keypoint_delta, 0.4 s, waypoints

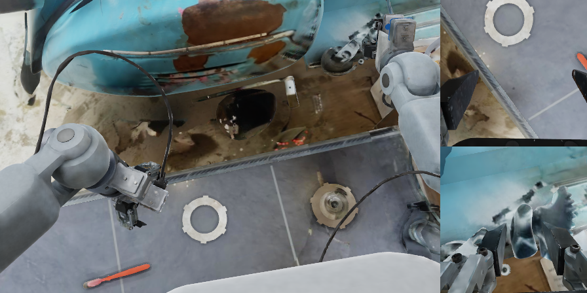R 367 1042 613, 7 71 70, 100 -8 -1, 37. L -134 1006 210, 28 96 -5, -39 7 -92, 89. Camera 1191, 0 95 31, 100 0 0

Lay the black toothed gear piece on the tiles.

R502501501495503497504503497 L500500500498500496501500504
